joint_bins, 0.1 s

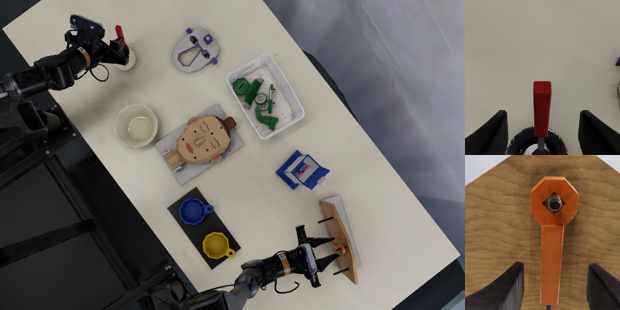R joints -16 117 -38 4 -59 -2, 442 -455 128, 91 -36 -22, -36 -93 1, 40. L joints -3 72 -36 47 32 -72, 307 343 177, 60 36 -71, 51 -86 -1, 45. Camera 348 -131 1175, 3 3 -100, 80 -60 0

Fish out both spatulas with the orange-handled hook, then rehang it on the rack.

128 128 128 128 128 128 101 128 128 128 128 128 128 115
